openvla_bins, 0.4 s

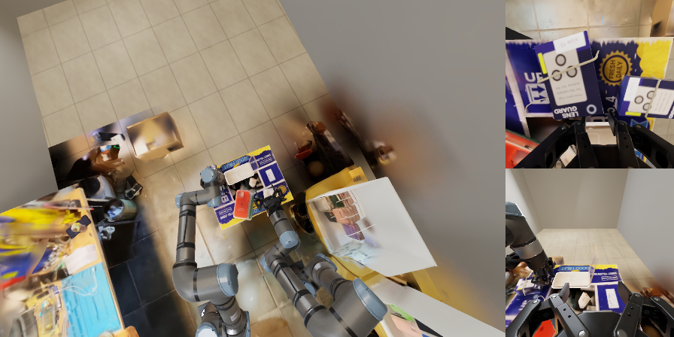R 59 105 1118, -33 -69 65, 92 -39 6, 88. L -180 75 1342, 13 14 98, -39 -90 18, 44. Camera 1343, -1 -19 -98

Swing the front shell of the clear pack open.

128 128 128 128 128 128 255 126 122 92 128 128 128 175
